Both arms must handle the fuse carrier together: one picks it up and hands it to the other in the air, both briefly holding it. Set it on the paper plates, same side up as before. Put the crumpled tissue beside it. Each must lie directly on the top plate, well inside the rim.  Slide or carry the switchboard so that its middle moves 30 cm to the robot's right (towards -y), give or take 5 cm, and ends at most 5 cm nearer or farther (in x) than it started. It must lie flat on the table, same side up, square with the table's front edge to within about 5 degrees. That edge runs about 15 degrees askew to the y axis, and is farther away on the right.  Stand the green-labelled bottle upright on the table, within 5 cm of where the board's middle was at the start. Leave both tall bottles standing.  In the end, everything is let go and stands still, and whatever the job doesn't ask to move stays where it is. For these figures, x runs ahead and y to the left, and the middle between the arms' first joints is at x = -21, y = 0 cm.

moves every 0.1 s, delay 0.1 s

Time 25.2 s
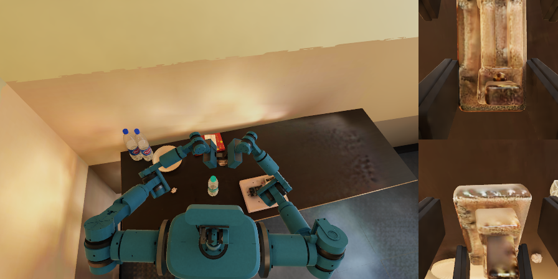C557 R531806403466594501497500400059e598775354 L519807403541591499498500400036e429766366

R522476502501500501508 L482475502
R505494502 L496494502
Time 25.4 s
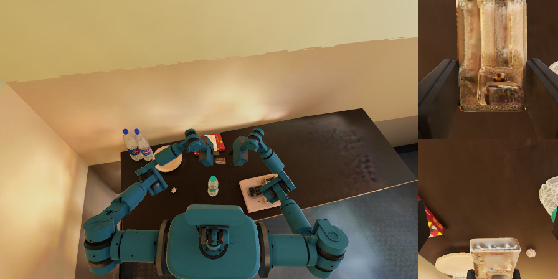C557 R537799403465594501497501400072e601773356 L514800403541591499498501400036e426764367

hold
hold
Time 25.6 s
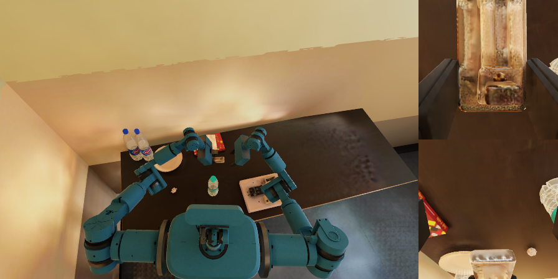C557 R538799403465594502497501400072e602773356 L513799403541591500498501400036e425764368

hold
L496501503500498500490e498503499
L485506511500491499490e493513494
L470512520499482499490e486526488
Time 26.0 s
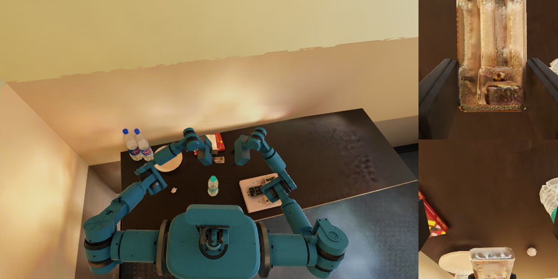C557 R538799403465594502497501400072e602773356 L512800404541591501501501400036e425765367

L452518526499473499490e481535481
L436523529499466498490e476542474
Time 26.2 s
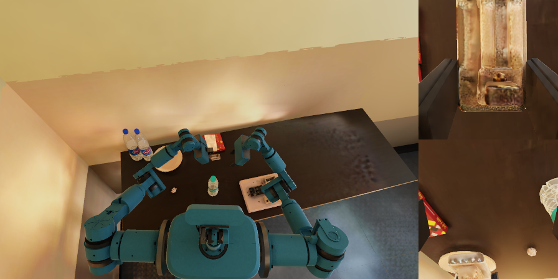C557 R538799403465594502497501400072e602773356 L504803410541591508518500402035e421771364

L420528528499462499490e473545468
L406531523499458500490e473544463
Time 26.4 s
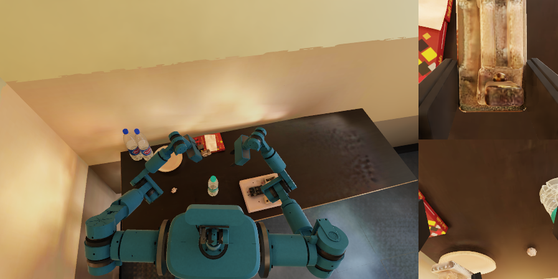C557 R538799403465594502497501400072e602773356 L489808417539590519544500410035e416780358

L399530514499458500490e473541460
L399527503499460501490e475535461
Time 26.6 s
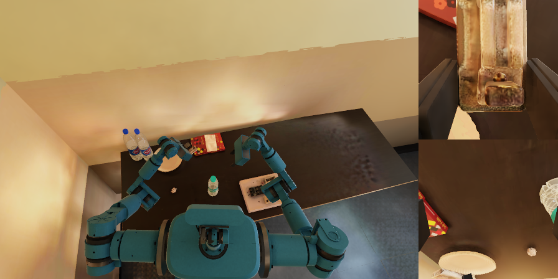C557 R538799403465594502497501400072e602773356 L468814422531590530570499429035e410789351

L408522495499464501490e479528465
L430516492500473501490e485520472
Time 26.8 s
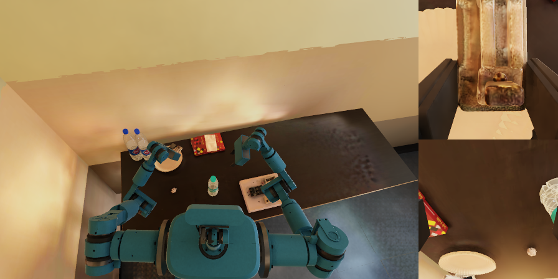C557 R538799403465594502497501400072e602773356 L447819423521591537588499453035e405796343

L459510493500485501490e491511483
L485504496500495500490e496504493
